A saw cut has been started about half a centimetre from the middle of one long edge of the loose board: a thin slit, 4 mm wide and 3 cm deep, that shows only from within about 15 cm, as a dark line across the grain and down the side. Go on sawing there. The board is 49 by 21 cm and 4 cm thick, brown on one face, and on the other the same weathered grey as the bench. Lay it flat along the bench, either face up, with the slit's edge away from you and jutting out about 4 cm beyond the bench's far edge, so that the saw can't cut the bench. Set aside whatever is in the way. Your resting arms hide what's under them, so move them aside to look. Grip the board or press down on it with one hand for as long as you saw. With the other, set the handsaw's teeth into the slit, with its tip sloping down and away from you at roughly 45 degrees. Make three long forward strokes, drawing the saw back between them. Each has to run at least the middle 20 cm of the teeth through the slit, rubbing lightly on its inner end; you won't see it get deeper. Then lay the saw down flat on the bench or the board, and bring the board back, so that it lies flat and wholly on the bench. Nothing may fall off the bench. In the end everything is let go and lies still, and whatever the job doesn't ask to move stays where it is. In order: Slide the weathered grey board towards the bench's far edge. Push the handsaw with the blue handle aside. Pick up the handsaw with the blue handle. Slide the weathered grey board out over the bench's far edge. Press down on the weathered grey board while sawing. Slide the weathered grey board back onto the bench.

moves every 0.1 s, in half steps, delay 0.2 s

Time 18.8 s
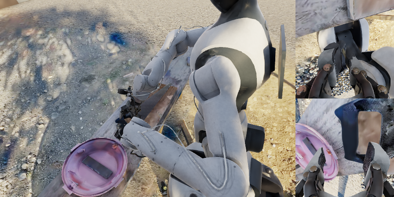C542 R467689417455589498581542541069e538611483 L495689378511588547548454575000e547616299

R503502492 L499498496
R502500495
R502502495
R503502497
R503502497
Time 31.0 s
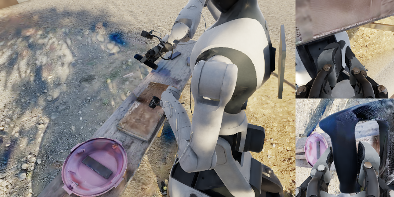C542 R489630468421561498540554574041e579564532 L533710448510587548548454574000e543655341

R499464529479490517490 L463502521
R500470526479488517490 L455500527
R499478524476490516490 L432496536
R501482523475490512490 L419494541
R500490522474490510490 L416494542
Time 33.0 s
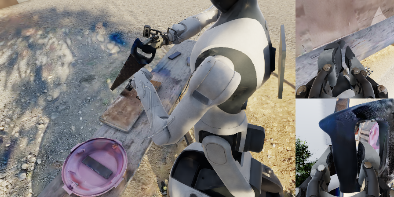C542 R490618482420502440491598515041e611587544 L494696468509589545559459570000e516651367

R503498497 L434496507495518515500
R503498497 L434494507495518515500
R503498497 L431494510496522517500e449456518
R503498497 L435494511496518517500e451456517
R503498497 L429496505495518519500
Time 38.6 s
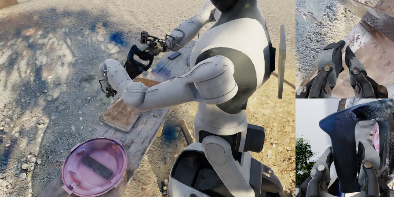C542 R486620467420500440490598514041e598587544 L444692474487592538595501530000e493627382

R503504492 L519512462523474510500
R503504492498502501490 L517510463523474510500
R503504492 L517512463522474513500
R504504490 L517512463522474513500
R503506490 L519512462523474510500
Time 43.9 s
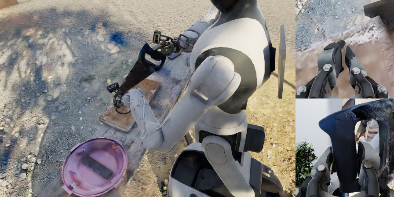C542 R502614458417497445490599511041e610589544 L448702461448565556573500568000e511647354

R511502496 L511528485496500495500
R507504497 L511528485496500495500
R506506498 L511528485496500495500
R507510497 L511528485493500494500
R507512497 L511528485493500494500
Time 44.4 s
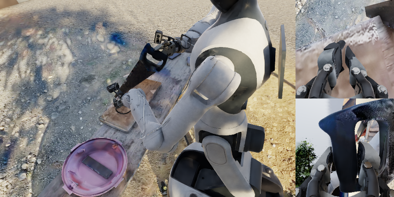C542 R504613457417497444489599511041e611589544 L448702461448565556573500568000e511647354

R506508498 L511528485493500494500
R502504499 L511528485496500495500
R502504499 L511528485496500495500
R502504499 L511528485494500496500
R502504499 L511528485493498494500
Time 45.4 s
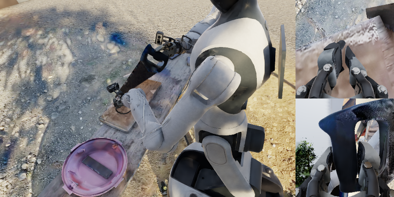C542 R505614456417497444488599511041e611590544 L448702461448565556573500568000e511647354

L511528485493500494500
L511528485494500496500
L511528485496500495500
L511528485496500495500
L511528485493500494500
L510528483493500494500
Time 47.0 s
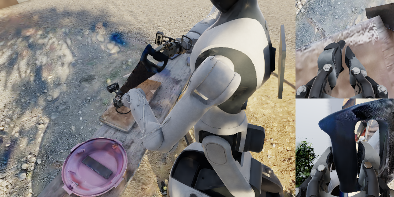C542 R505615457417497444489599511041e611590544 L448702461448565556573500568000e511647354

L511528485493500494500
R502502499 L511528485494500496500
R503504497 L511528485496500495500
R485526506 L511528485496500495500
R467548515 L511528485493500494500
R471540514 L511528485493500494500
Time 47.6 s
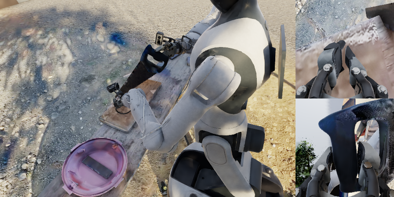C542 R504616457417496444488599511041e609590544 L448702461448565556573500568000e511647354

R470540512 L511528485494500496500
R463546515 L511528485496500495500
R460550518 L511528485496500495500
R461552516 L511528485496498495500
R457554517 L511528485493498494500
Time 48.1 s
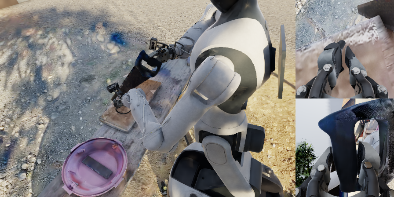C542 R495627461417497445489599511041e599592544 L448702461449565556574500568000e511647354

R454558519 L511528485493500494500
R471538509 L511528485493500494500
R471536509 L511528485496500495500
R462544513 L511528485496500495500
R454556520 L511528485494500496500
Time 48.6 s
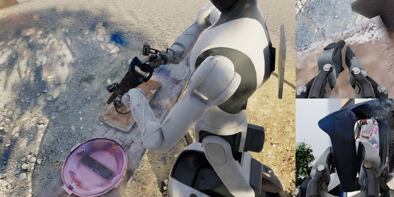C542 R486638466417497445489599511041e589596542 L448702461448565556573500568000e511647354

R468542511 L511528485493500494500
R468542511 L511528485493500494500
R462550513e473538485 L511528485494500496500
R455558518e471546481 L511528485496500495500
R472538511 L511528485496500495500
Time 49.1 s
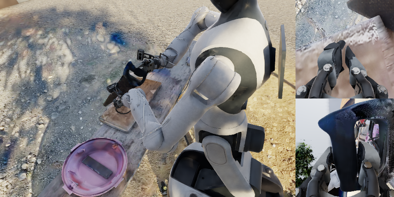C542 R476649470417497444489599511041e581601539 L448702461449565556573500568000e511647354

R471540509 L510528483494500496500
R464548512 L510528483493500494500
R460552514 L511528485493500494500
R458550514e481552475 L511528485494500496500
R455552518e482558471 L511528485496498495500
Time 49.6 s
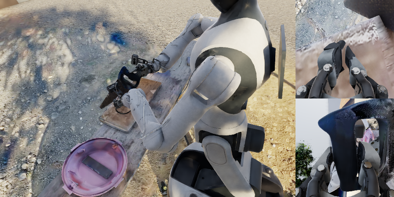C542 R467660475417497445489599511041e574610535 L448702461449565556574500568000e511647354

R471536514 L511528485496498495500
R504488494 L511528485493500494500
R529448482 L511528485493500494500
R550424474 L510528483494500496500
R558414473e564462541 L509528484496500495500
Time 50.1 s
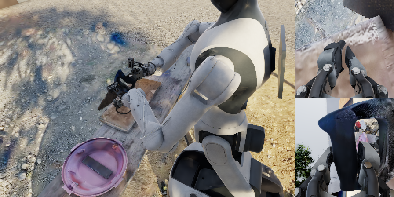C542 R463663476416498445490599511041e574614533 L448702461449565556573500568000e511647354

R565406470e574462539 L509528486496500495500
R570400470 L509528484494498496500
R573396467 L509528484494498496500
R575394466 L510528483493500494500
R575396466 L510528483493500494500
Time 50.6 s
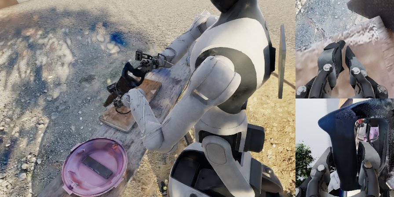C542 R479644468417499445491599511041e589605541 L448702461448565556573500568000e511647354

R575398466 L510528483494500496500
R571404467 L509528484496498495500
R567408469 L509528484496500495500
R561418474 L510528483494500496500
R555426476 L510528483493498494500
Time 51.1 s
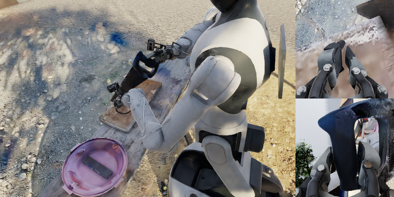C542 R497623460417499445491599512041e605598544 L449702461449565556573500568000e511647354

R532452487 L509528484493498494500
R511474496 L509528484494500496500
R498488501 L509528484494500496500
R498488501 L510528483494500496500
R498488501 L510528483494500496500
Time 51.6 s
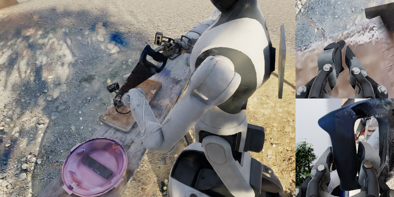C542 R504615457417498444491599511041e614596544 L449702461449565556574500568000e511647354

R498488501 L509528484496500495500
R498490501 L509528484496500495500
R498490501 L509528484494498496500
R500490500 L510528483493498494500
R500490500 L510528483493500494500
R500490500 L510528483494500496500
R500490500 L509528484494500496500
R500490500 L510528483494500496500
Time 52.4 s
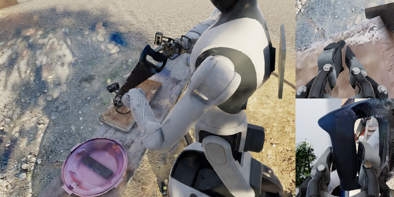C542 R504615457417498444491599511041e614596544 L449702461449565556573500568000e511647354

R498492501 L510528483494500496500
R498494501 L509528484494500496500
R498496501 L509528484496500495500
R498496501 L510528483496500495500
L510528483493498494500
L510528483493498494500
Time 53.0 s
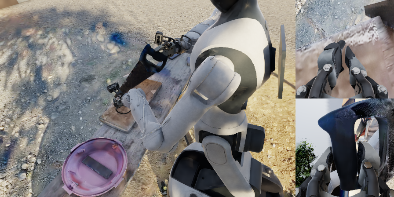C542 R504614457417498444490599511041e614596544 L448702461449565556574500568000e511647354

L509528484494500496500
L509528484494500496500
L510528483494500496500
L510528483494500496500
R506504498 L509528484494500496500
R511510496 L509528484494498496500
R493534503 L510528483494498496500
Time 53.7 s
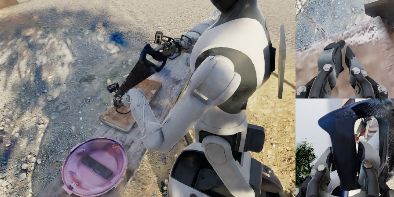C542 R504614457417497444489599511041e613596544 L448702461449565556573500568000e511647354

R469554514 L510528483494500496500
R471546514 L510528483495500493500
R472546511 L510528483495500493500
R465552516 L510528483494500496500
R462558517 L509528484494500496500
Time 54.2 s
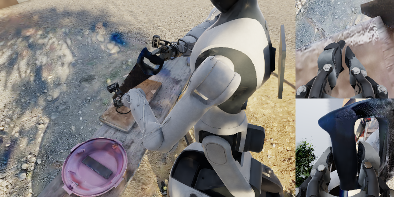C542 R499621459417496445488599511041e607598544 L448702461449565556573499568000e511647354

R461558516 L510528483494500496500
R457560517 L510528483494498496500
R456564520 L509528484494498496500
R472546511 L510528483494500496500
R472546511 L510528483494500496500
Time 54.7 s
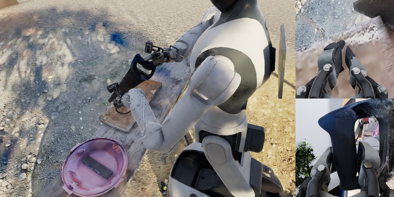C542 R488634464417496445488599511041e598601543 L448702461448565556573500568000e511647354

R464552517 L510528483494500496500
R456564520 L510528483495500493500
R468546513 L510528483495500493500
R468546513 L509528484494500496500
R462552517 L509528484494498496500
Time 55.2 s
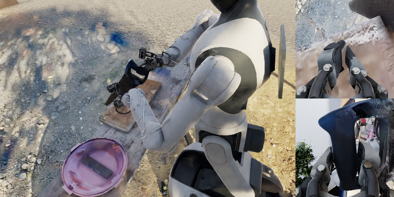C542 R480645468417497445489599511041e588605541 L449702461449565556573499568000e511647354

R454562520 L509528484494498496500
R470544512 L510528483494500496500
R470544512 L510528483494500496500
R463552515 L510528483494500496500
R461554516 L510528483494500496500
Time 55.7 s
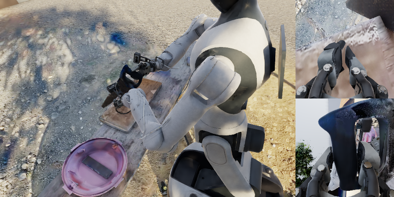C542 R471655473417496444488599511041e580611537 L448702461449565556573500568000e511647354

R459554516 L510528483494500496500
R454556519e473548465 L510528483494500496500
R468540513e486540475 L509528484494500496500
R504492499 L509528484494500496500
R531452486 L510528483494500496500
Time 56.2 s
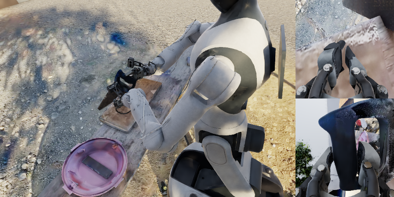C542 R461666477417497444489599511041e575616533 L448702461449565556573500568000e511647354

R549428478 L510528483494500496500
R557422475 L510528483494500496500
R566418471 L509528484494500496500
R572414469 L509528484494500496500
R578412469 L510528483494500496500
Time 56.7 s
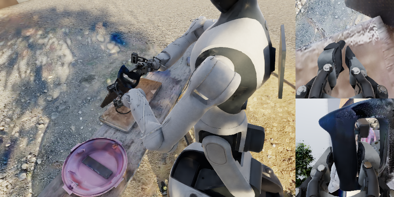C542 R472650471417497444489599511041e584610538 L448702461449565556573500568000e511647354

R580412468 L510528483494500496500
R578414469 L509528484494500496500
R576414470 L509528484495500493500
R572420471 L510528483495500493500
R569424473 L510528483494498496500
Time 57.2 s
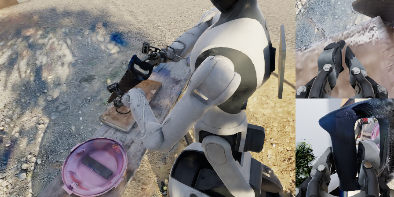C542 R491629463417498444490599511041e601602544 L448702461449565556574500568000e511647354

R561432476 L509528484494498496500
R556440478 L510528483494500496500
R532466487 L510528483494500496500
R510488498 L510528483494500496500
L510528483494500496500
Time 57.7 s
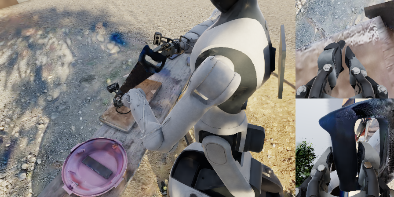C542 R504614456417497444489599511041e613597544 L448702461449565556573500568000e511647354

L510528483494500496500
L509528484494500496500
L509528484494500496500
L510528483494500496500
L510528483494500496500
R509512496498502501490 L509528484494500496500
R516522491496504501490 L509528484494500496500
R496544501 L510528483493500494500
R472556511 L510528483495500493500
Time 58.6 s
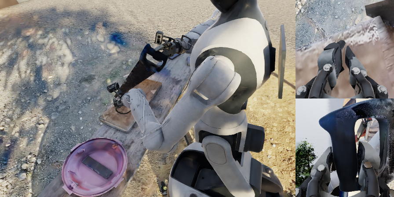C542 R505615457416495446488599511041e613598544 L448702461449565556573500568000e511647354

R474544510 L509528484496498495500
R473544509 L509528484494498496500
R465552514 L510528483494500496500
R463556515 L510528483494500496500
R462556513 L510528483494500496500
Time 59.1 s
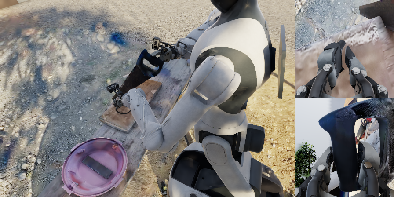C542 R498625461416495446488599510041e607601544 L448702461449565556573499568000e511647354

R460560514 L510528483494500496500
R457564517 L510528483494500496500
R473544509 L510528483494500496500
R473544509 L510528483494500496500
R466552511 L510528483494500496500
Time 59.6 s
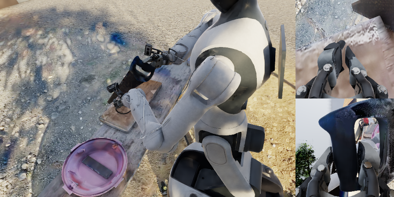C542 R488637465416495446488599510041e597605543 L448702461449565556573500568000e511647354

R457564517 L510528483494500496500
R471548509 L510528483493500494500
R471548509 L510528483493500494500
R464556512 L510528483494498496500
R455566518 L509528484494498496500
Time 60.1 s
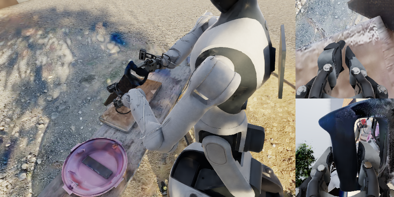C542 R479647469416494446487599510041e589609540 L448702461449565556574500568000e511647354

R473546509 L511528485496500495500
R475544508 L511528485496500495500
R471548509 L509528484494500496500
R470552510 L509528484493500494500
R480542504 L510528483493500494500
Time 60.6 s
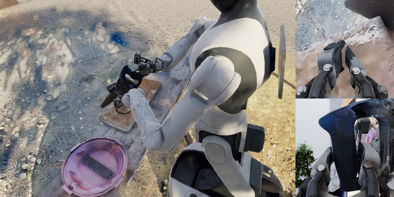C542 R470657474416495446487599510041e582614537 L448702461448565556573500568000e511647354

R484534502e491532484 L510528483494498496500
R486530501e496532484 L509528484494498496500
R488528503 L511528485496500495500
R492524501 L511528485496500495500
R493522499 L510528483493500494500
